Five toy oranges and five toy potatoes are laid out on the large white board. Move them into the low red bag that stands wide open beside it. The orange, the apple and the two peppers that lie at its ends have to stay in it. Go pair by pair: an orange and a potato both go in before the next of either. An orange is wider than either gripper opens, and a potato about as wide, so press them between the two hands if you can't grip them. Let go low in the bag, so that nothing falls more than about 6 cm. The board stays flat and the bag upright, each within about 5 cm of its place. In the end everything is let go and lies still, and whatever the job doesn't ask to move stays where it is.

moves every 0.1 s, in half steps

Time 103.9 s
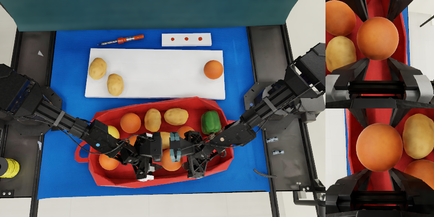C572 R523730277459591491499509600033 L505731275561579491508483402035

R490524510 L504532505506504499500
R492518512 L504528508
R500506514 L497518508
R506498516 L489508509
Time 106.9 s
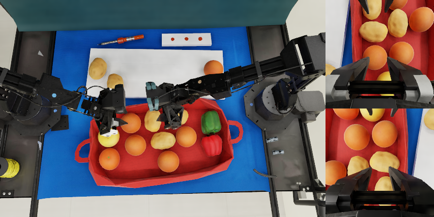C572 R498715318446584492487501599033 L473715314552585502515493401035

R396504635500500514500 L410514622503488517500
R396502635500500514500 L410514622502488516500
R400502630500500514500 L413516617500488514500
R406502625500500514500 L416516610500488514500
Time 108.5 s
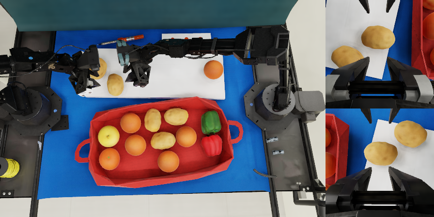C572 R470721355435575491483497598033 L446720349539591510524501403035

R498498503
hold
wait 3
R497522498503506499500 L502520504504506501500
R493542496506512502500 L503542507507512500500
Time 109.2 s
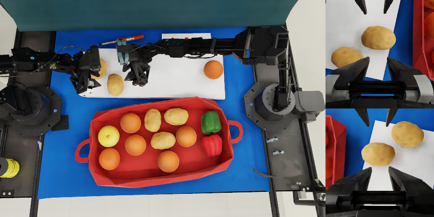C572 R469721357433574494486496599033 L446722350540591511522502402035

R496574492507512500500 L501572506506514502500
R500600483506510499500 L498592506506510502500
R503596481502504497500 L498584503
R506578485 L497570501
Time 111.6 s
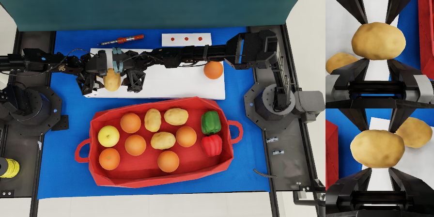C572 R465728354435576500491493599033 L449728351537592511516505401035

R490490500 L513490502
R491490499 L513490502
R492488502 L513488502
R492488502 L513488502
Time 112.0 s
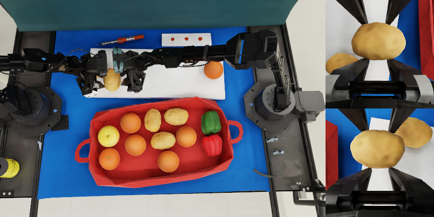C572 R465728354435576499491493599033 L449728351537592511516505401035

R492490502 L513488502
R491490499 L513488502
R491490499 L513488502
R492490502 L513488502
R493490500 L513488502
R493490500 L513488502
R493490500 L513488502
R493474500 L513476502
R493460500 L513466502
R495430497 L515438496
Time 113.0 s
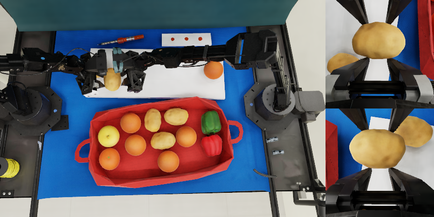C572 R465728354436577499492494599033 L449725351538592511517505402035

R494394491 L517416492499502494500
R511392452500498500500 L533422452498500489500
R528408415498496496500 L550434416496500485500
R542436381496494492500 L565458382495502482500
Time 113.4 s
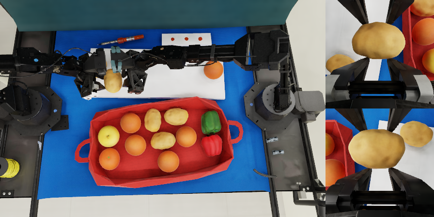C572 R468718349439579498492496600033 L452717345540591510520502402035

R550456370494494491500 L573472371496504478500
R554468370492494490500 L576480370495502475500
R556472371492494490500 L578480371495502475500
R557474374492494490500 L578480374497502476500
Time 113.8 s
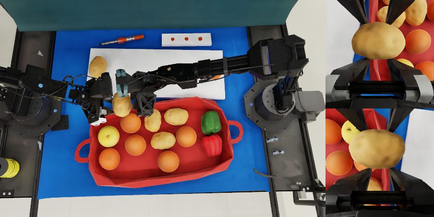C572 R480715323448585492488502599033 L464716319549587505522493403035

R557476377493496488500 L578482374497502476500
R554476382493496488500 L576482380497502476500
R552478388493496488500 L574480384497502476500
R548484397496496492500 L569482395497502479500
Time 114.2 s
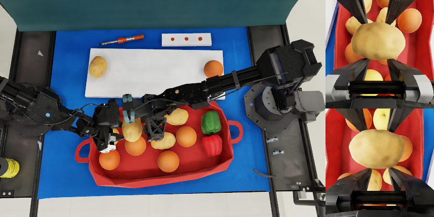C572 R490714301457589487486508599033 L474716296557582502522487403035

R544490404496498495500 L566484402500502483500
R537504417 L560496415502502487500
R533516426 L553508425504502491500
R523532445 L544520443503502492500
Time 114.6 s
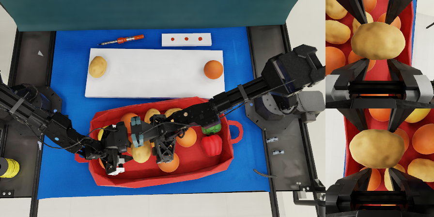C572 R497716285459590485486510599033 L482720281561580501521485403034

R515542460 L536528457502502494500
R507550478 L527534475502500494500
R502556489 L522534486502500494500
R499552494 L519526494502500494500
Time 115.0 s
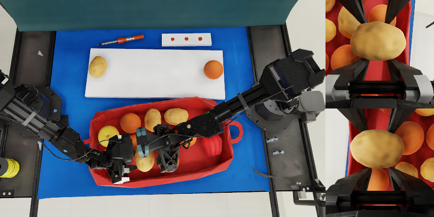C572 R500724280458590485486510598033 L484729275561579500521485403034

R498548499 L516522498503500495500
R496538502 L513514502503500495500
R496530507 L512508503503500495500
R503516509 L504498505503500495500
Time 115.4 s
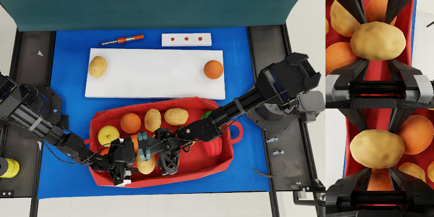C572 R500730278458590485485510598033 L485734274561579500521485403034

R510506514 L497494505503500495500
R516490516 L488482504
R520472513 L480476501
R513470509 L486472500
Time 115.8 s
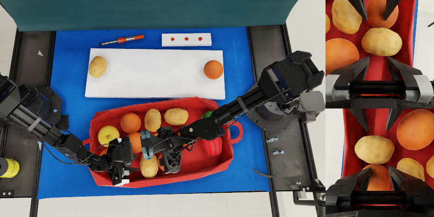C572 R503729280458590485486509599033 L483734274561579501521485403034

R507480507 L494472501
R505492506 L499478504
R504492505 L499480504
R501492506 L501478503
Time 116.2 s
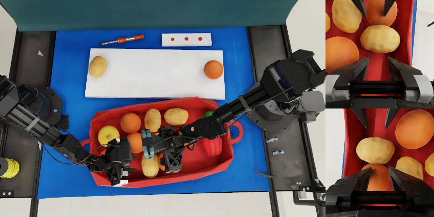C572 R503728280458590485486509599033 L482733274561579501521485403034

R501492506 L501478503
R499494504 L499486504
R501496503 L501492503
L502496501
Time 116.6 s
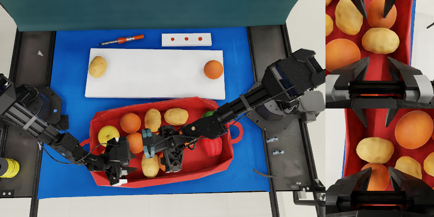C572 R503727280458590486486509599033 L482731274562578502521485403034

hold
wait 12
R498480499 L500480500
R499462502 L500460500
R488428514 L493428514498502499500
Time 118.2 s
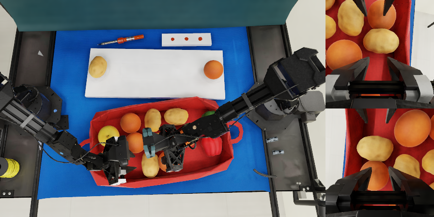C572 R504724281459590486486509599033 L481728275562579502520487403034

R476404528499502504500 L485404529498502499500
R451426573503508507500 L461424572499506502500
R431456608503514509500 L439462615501506506500
R420484632504518508500 L427492636502508508500
